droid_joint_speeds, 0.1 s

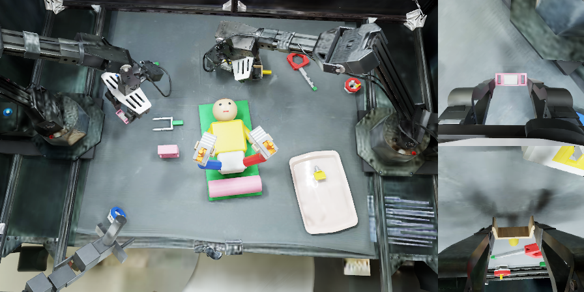R joints -24 45 -25 -12 95 -20, 207 -83 22, 3 -49 -87, 100 0 3, 38. L joints 20 -11 50 -7 63 -25, 35 300 50, -20 19 -96, 66 75 1, 46. Camera -292 25 909, 28 0 -96, 5 -100 1

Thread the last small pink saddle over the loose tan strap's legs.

[0.00, 0.04, 0.02, 0.00, -0.05, 0.01, 1.00, 0.00, 0.00, 0.00, 0.00, 0.00, 0.00, 1.00]
